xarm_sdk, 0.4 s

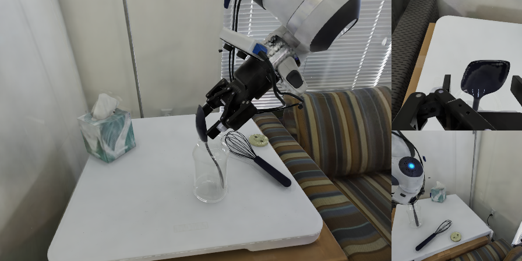R 642 164 205, 33 68 -66, 90 -44 1, 76. Camera 321 458 453, 66 -55 -51, -65 -76 -2
arm.set_servo_cartesian([641.5, 164.0, 205.3, 179.3, -48.9, 64.6])
arm.set_gripper_position(735)

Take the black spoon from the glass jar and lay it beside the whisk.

arm.set_servo_cartesian([645.2, 165.3, 200.7, 179.3, -48.9, 64.7])
arm.set_gripper_position(169)
